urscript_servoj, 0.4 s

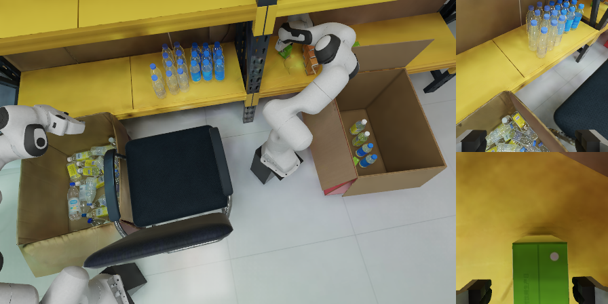R joints -92 53 50 -99 -48 126 21, 432 -1020 466, 0 5 -100, 4 -100 -5, 69. L joints 26 24 -64 -106 6 142 77, 574 152 755, 19 -46 -87, -92 -39 1, 73. Camera -223 -28 1734, 26 -22 -94, -63 -77 0
servoj([-1.6041, 0.9326, 0.8810, -1.7347, -0.8310, 2.1929, 0.3661]) # right
rq_move(31) # right
servoj([0.4555, 0.4233, -1.1102, -1.8462, 0.1110, 2.4785, 1.3491]) # left
rq_move(17) # left

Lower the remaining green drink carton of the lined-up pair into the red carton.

servoj([-1.5773, 0.9369, 0.8476, -1.7319, -0.8788, 2.2410, 0.4040]) # right
rq_move(25) # right
rq_move(14) # left
